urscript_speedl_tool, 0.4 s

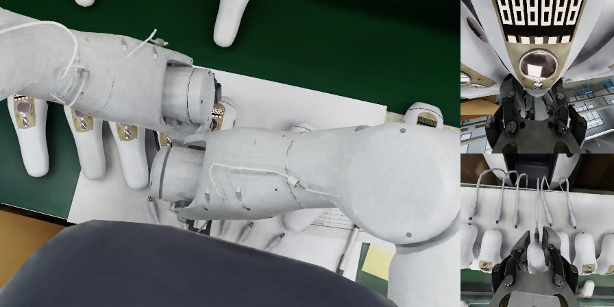R -55 917 44, -2 99 -15, -99 0 16, 24. L -42 926 126, 15 95 -29, 97 -19 -13, 54. Camera 974, 0 99 16, 100 0 0

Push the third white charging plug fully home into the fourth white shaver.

speedl(in_tool([0.008, -0.058, -0.064, -0.06, -0.12, 0.08]), a=5) # right
rq_move(204) # right
speedl(in_tool([-0.004, -0.001, 0.002, 0.00, 0.00, 0.00]), a=5) # left
rq_move(170) # left
